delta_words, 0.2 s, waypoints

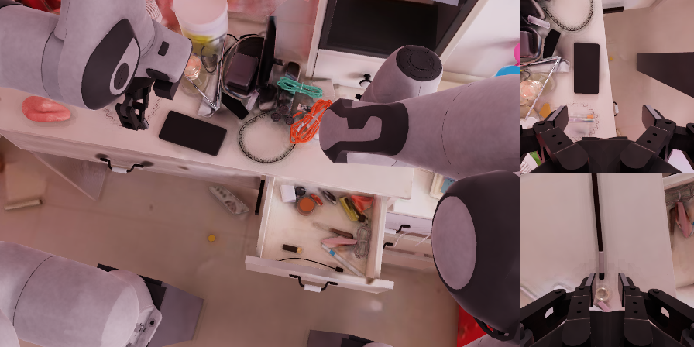R 209 914 372, -8 100 2, -44 -1 -90, 26. L -187 722 367, -1 100 -1, -29 -1 -96, 85. Camera 959, 0 95 31, 100 0 0

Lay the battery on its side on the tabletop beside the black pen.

R left 12 up 12 near 17 tipnear 1 ccw 1 tipleft 1 open 1 L right 7 down 35 away 8 cw 1
